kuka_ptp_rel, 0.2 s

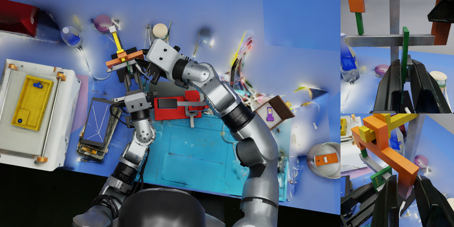R joints -77 -24 41 24 42 29 30, 388 83 190, 38 84 -39, 92 -40 1, 16. L joints -22 5 -20 9 1 -11 39, 372 114 138, 96 24 13, 25 -97 -1, 9. Camera 159 8 873, 14 0 -99, 4 -100 1

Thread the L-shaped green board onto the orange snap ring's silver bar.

R: GRIP(0.0)
L: PTP_REL {A1 -0.18, A2 -0.02, A3 0.05, A4 0.24, A5 -0.03, A6 -0.07, A7 0.02}
L: GRIP(0.0)
